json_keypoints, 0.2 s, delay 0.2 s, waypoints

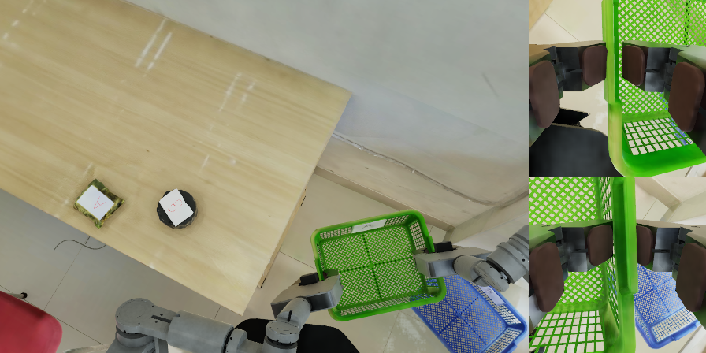R 495 -378 394, 24 -3 -97, 20 -98 8, 16. L 398 -76 398, 34 -23 -91, 25 -91 32, 16. Camera 273 26 1712, 30 7 -95, 10 -99 -4
{"right": {"points": [466.3, -373.9, 510.1, 491.9, -360.4, 392.3, 499.1, -395.2, 395.3]}, "left": {"points": [356.8, -48.3, 507.1, 402.2, -92.1, 403.4, 393.0, -59.1, 391.8]}}

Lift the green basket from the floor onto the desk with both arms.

{"right": {"points": [472.7, -378.1, 535.5, 497.1, -360.0, 418.1, 503.9, -394.5, 419.5]}, "left": {"points": [356.6, -45.2, 531.2, 401.4, -91.9, 428.6, 393.8, -59.4, 416.6]}}
